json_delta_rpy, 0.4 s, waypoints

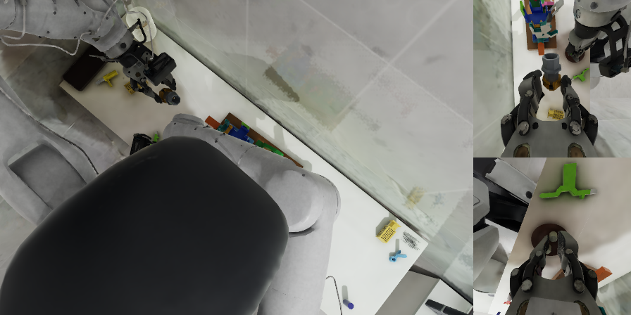R 185 214 28, -13 22 -97, 85 53 0, 17. L 280 310 172, 0 -67 -74, -100 0 0, 34. Camera 156 -38 994, 14 12 -98, 65 -76 0

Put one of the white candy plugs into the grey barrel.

{"right": {"position": {"x": -0.4, "y": -0.3, "z": 1.7}, "rotation": {"roll": -0.1, "pitch": 0.1, "yaw": 0.1}, "grip": 0.11}, "left": {"position": {"x": -0.1, "y": 0.2, "z": -0.1}, "grip": 0.00}}
